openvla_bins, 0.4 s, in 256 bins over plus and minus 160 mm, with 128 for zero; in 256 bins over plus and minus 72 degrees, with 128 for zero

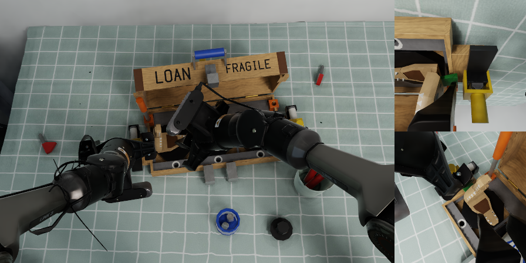R -24 8 815, -56 4 83, 43 -83 34, 28. L -157 25 860, -5 -21 98, -99 13 -2, 94. Camera 849, -3 -38 -93

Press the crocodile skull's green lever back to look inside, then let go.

156 142 98 127 132 120 90 136 119 115 129 129 130 245
